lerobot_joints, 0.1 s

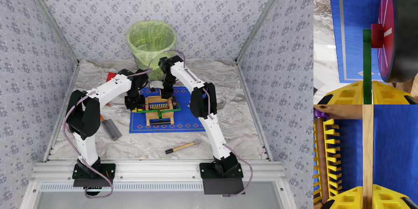R joints 27 148 139 -86 -19 -66, 396 -34 63, -21 26 -94, 98 8 -20, 8. L joints -31 112 89 -70 6 -38, 297 105 93, -10 -5 -99, 12 -99 4, 8. Camera -112 -2 853, 50 0 -87, 0 -100 -1
{"right_j1.pos": 27.4, "right_j2.pos": 147.6, "right_j3.pos": 139.2, "right_j4.pos": -85.8, "right_j5.pos": -19.1, "right_j6.pos": -66.0, "right_grip.pos": 9, "left_j1.pos": -31.4, "left_j2.pos": 111.9, "left_j3.pos": 89.5, "left_j4.pos": -70.3, "left_j5.pos": 5.9, "left_j6.pos": -37.7, "left_grip.pos": 8}

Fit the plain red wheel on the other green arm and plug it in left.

{"right_j1.pos": 27.4, "right_j2.pos": 147.5, "right_j3.pos": 139.3, "right_j4.pos": -85.1, "right_j5.pos": -17.8, "right_j6.pos": -66.4, "right_grip.pos": 0, "left_j1.pos": -31.3, "left_j2.pos": 111.7, "left_j3.pos": 89.6, "left_j4.pos": -71.0, "left_j5.pos": 4.6, "left_j6.pos": -38.1, "left_grip.pos": 0}
